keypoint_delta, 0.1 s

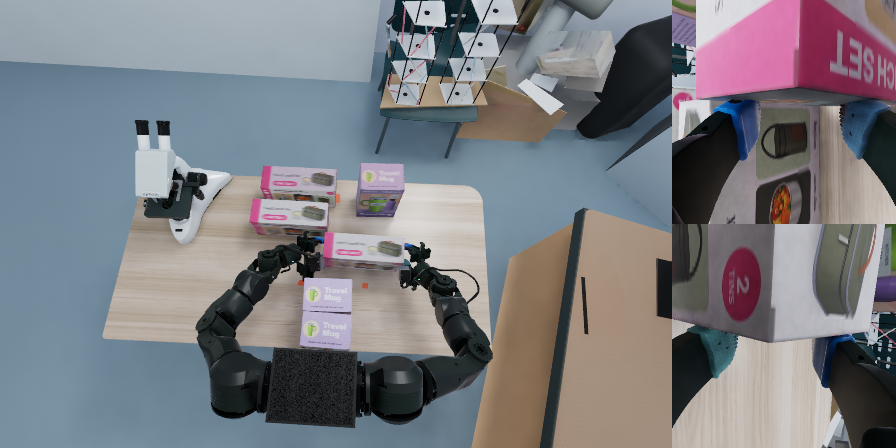R 211 1119 294, -39 57 72, 4 -77 63, 50. L -43 1119 311, 61 58 54, -6 71 -70, 50. Camera 1230, 0 94 33, 100 0 0

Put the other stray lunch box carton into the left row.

R441502502470484492470491486 L447497496503497500502496500
